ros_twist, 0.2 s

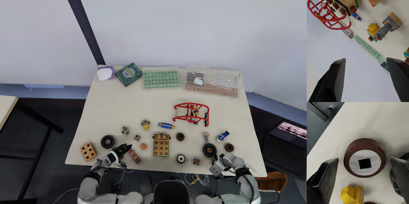R 213 -306 23, 0 2 -100, 75 66 1, 65. L 279 216 109, 69 -63 -37, 22 66 -72, 50. Camera 71 60 1021, 48 2 -88, 4 -100 0

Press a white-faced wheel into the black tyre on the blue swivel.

right_twist: {linear: {x: 0.000, y: 0.000, z: 0.000}, angular: {x: 0.00, y: 0.00, z: 0.03}}
right_gripper: {position: 0.037}
left_twist: {linear: {x: 0.000, y: 0.000, z: 0.000}, angular: {x: 0.00, y: 0.00, z: 0.00}}
left_gripper: {position: 0.051}
